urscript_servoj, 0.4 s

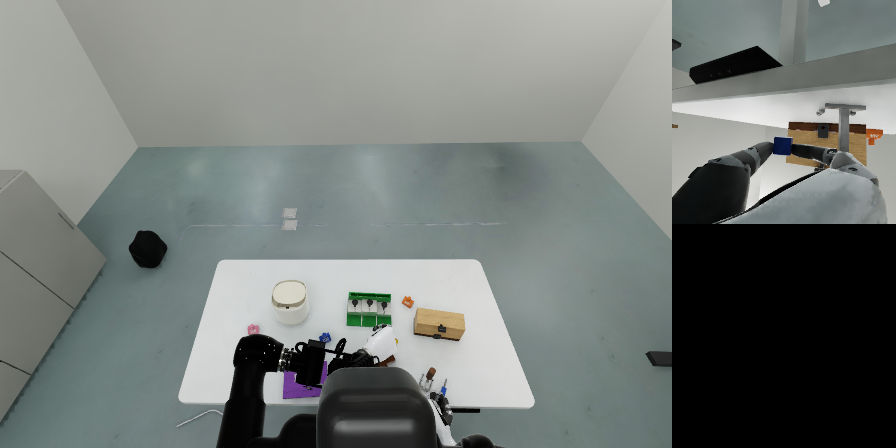R joints -55 -25 69 117 105 6 -28, 215 -285 6, 70 -52 -50, 56 83 -7, 13, tips -25 138 199, -32 170 213, -39 127 163, -60 130 156, -81 134 150. L joints -77 2 -5 -100 123 -42 30, 349 -91 96, 33 11 -94, 31 -95 0, 31, tips 28 113 189, 30 180 200, 37 127 148, 58 132 141, 79 136 135. Camera -72 22 1126, 69 1 -73, -2 -100 -3
servoj([-0.9674, -0.4360, 1.2040, 2.0349, 1.8247, 0.0963, -0.4802]) # right
rq_move(219) # right
set_thumb([-0.025, 0.138, 0.199]) # right
set_index([-0.032, 0.170, 0.213]) # right
set_middle([-0.039, 0.127, 0.163]) # right
set_ring([-0.060, 0.130, 0.156]) # right
set_little([-0.081, 0.134, 0.150]) # right
servoj([-1.3487, 0.0427, -0.0819, -1.7380, 2.1394, -0.7386, 0.5289]) # left
rq_move(169) # left
set_thumb([0.028, 0.113, 0.189]) # left
set_index([0.030, 0.180, 0.200]) # left
set_middle([0.037, 0.127, 0.148]) # left
set_ring([0.058, 0.132, 0.141]) # left
set_little([0.079, 0.136, 0.135]) # left

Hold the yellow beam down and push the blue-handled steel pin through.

rq_move(255) # right
servoj([-1.3430, 0.0376, -0.0839, -1.7249, 2.1395, -0.7278, 0.5335]) # left
rq_move(174) # left
